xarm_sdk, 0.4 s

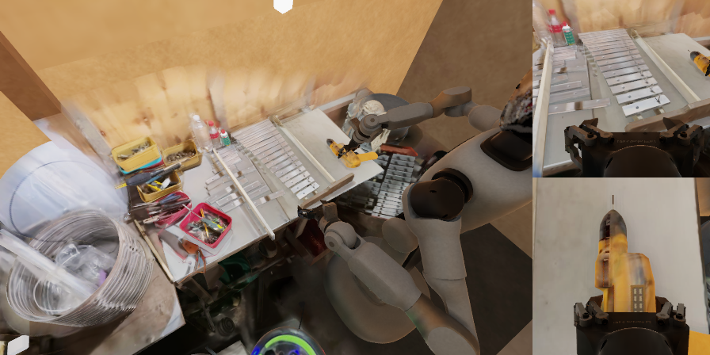R 508 -70 18, 24 0 -97, -3 -100 0, 77. L 295 344 156, 77 -21 -60, -25 -97 2, 102. Camera -75 755 1079, 51 -28 -81, -49 -87 -1
right.set_servo_cartesian([507.7, -69.7, 17.7, -179.8, -14.2, -1.6])
right.set_gripper_position(647)
left.set_servo_cartesian([294.9, 344.2, 155.7, 178.4, -53.1, -13.2])
left.set_gripper_position(850)

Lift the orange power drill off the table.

right.set_servo_cartesian([508.0, -70.6, 31.2, -179.8, -14.1, -1.6])
right.set_gripper_position(309)
